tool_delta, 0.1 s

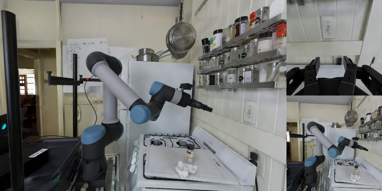R 328 92 600, 95 32 5, 5 1 -100, 49. Camera 461, 0 7 100, 100 -4 0

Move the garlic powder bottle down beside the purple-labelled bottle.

R564516505500504500499
